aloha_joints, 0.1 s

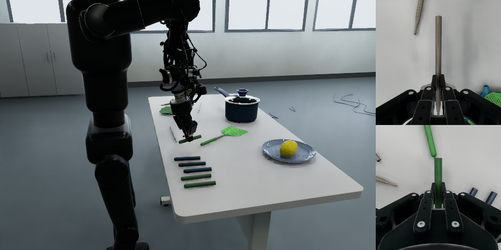R joints 102 -7 -56 108 -25 -11 -20, 288 -149 55, 24 9 -97, 37 -93 1, 13. L joints -96 9 65 -69 -68 -7 29, 363 224 53, -3 -15 -99, -95 32 -2, 9. Camera 69 -1220 509, 18 92 -35, 98 -19 0
[-1.672, 0.164, 1.137, -1.203, -1.193, -0.129, 0.498, 0.10, 1.781, -0.126, -0.978, 1.887, -0.439, -0.197, -0.344, 0.15]

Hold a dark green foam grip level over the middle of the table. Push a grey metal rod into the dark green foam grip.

[-1.710, 0.189, 1.113, -1.341, -1.287, -0.014, 0.404, 0.00, 1.804, -0.086, -1.005, 1.837, -0.550, -0.127, -0.282, 0.00]
